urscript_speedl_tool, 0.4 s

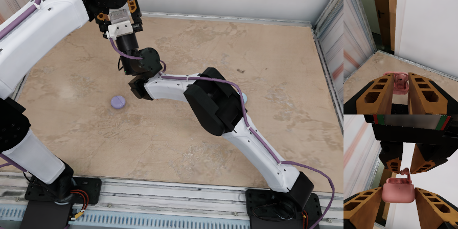R -142 408 566, -26 -66 71, 97 -15 21, 60. L -138 355 575, -20 41 89, 95 -15 28, 22. Camera 716, 2 87 48, 100 -2 0

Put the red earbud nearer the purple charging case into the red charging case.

speedl(in_tool([0.000, 0.000, 0.000, 0.00, 0.00, 0.00]), a=5) # right
rq_move(100) # right
speedl(in_tool([0.001, 0.001, -0.001, 0.00, -0.01, 0.00]), a=5) # left
rq_move(206) # left
